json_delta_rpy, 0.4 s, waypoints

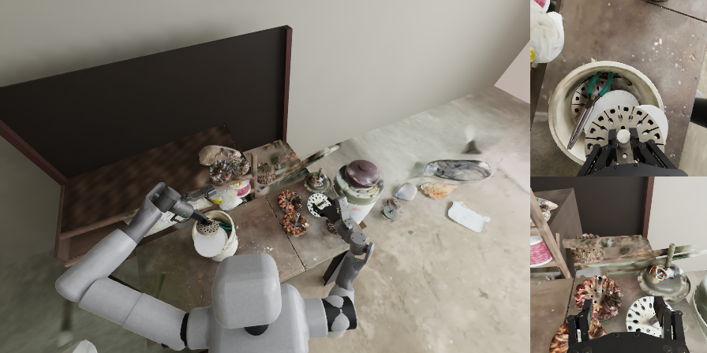R 471 -321 261, 93 28 -25, 29 -96 1, 72. L 409 194 290, 12 -38 -92, -78 -60 15, 15. Camera -96 -37 1216, 62 -3 -79, -8 -100 -3

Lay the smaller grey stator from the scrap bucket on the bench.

{"left": {"position": {"x": -0.1, "y": 0.2, "z": 45.0}, "grip": 0.00}}
